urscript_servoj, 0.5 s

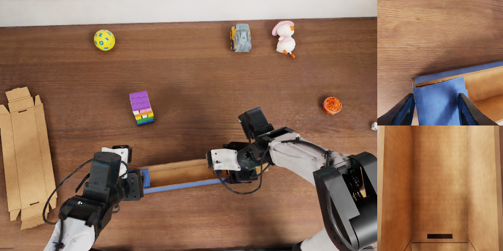R joints 20 100 46 -28 -28 -75, 243 -77 14, -6 50 -87, 99 11 0, 61. L joints -16 57 20 -21 7 -18, 221 165 59, 47 -26 -84, -5 -96 27, 45. Camera 33 30 896, 37 -1 -93, -3 -100 0
servoj([0.3472, 1.7430, 0.7979, -0.4932, -0.4957, -1.3105]) # right
rq_move(99) # right
servoj([-0.2712, 0.9944, 0.3546, -0.3740, 0.1251, -0.3092]) # left
rq_move(139) # left

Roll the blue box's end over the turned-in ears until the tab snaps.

servoj([0.3431, 1.7450, 0.7971, -0.5008, -0.4833, -1.3333]) # right
rq_move(108) # right
servoj([-0.5927, 1.0400, 0.3060, -0.2839, -0.3262, -0.5874]) # left
rq_move(138) # left
